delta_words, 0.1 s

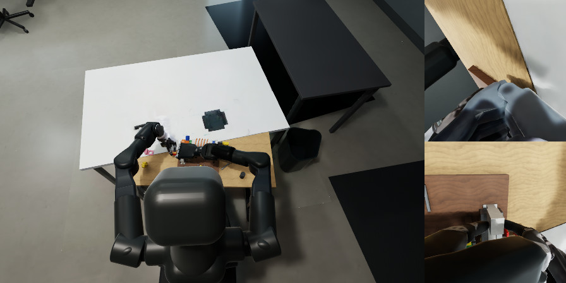R -146 1065 461, -23 97 -2, -97 -23 4, 16, tips -22 109 163, -23 146 180, -27 98 112, -46 102 113, -63 103 107. L -205 1097 508, 46 51 -73, 27 70 66, 20, tips 47 112 157, 49 157 162, 42 111 103, 62 113 95, 77 117 89. Camera 1125, 1 88 47, 100 -2 0

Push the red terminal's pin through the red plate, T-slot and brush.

R right 1 away 2 tipaway 0 close 16t500500500i500500500 L right 13 near 1 tipaway 0 close 20t500499500i500500500r500500500
